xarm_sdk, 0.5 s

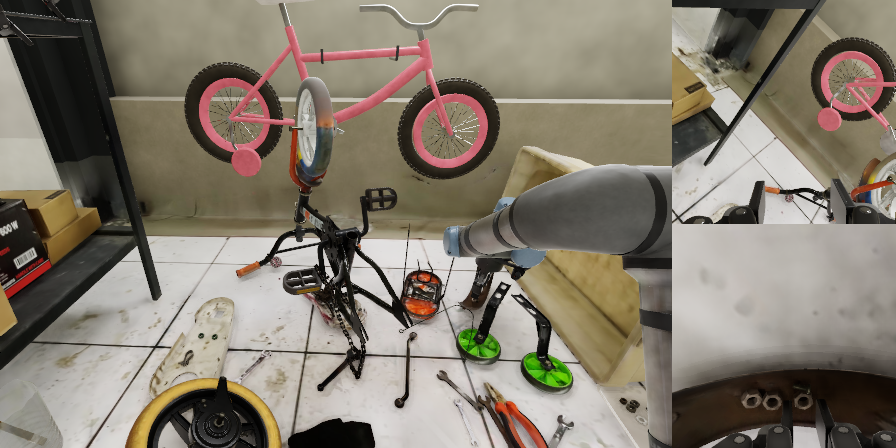R 641 -579 36, 13 6 -99, -69 72 -5, 19. L 444 283 736, 84 4 -55, 38 -76 52, 48. Camera -127 -11 705, 88 -15 -45, -17 -99 0
right.set_servo_cartesian([640.8, -579.2, 35.6, -177.1, 7.6, -135.6])
right.set_gripper_position(189)
left.set_servo_cartesian([444.2, 282.8, 736.3, 136.2, -40.8, 58.3])
left.set_gripper_position(468)

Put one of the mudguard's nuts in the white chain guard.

right.set_servo_cartesian([640.6, -576.5, 28.4, -177.2, 7.5, -135.6])
right.set_gripper_position(191)
